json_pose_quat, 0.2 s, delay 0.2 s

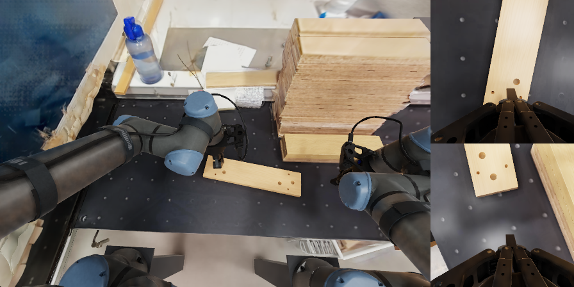R 308 -390 85, 3 18 -98, 93 -36 -4, 0. L 372 6 84, -3 -18 -98, -100 -5 4, 0. Camera 78 4 742, 48 4 -87, 5 -100 -1
{"right": {"position": [0.308, -0.390, 0.085], "rotation": [0.066, -0.823, -0.561, -0.064], "gripper": 0.000}, "left": {"position": [0.372, 0.006, 0.084], "rotation": [0.076, 0.721, -0.687, 0.051], "gripper": 0.000}}

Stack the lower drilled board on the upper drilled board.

{"right": {"position": [0.311, -0.365, 0.075], "rotation": [0.049, -0.804, -0.590, -0.052]}, "left": {"position": [0.377, 0.031, 0.074], "rotation": [0.056, 0.698, -0.713, 0.041]}}
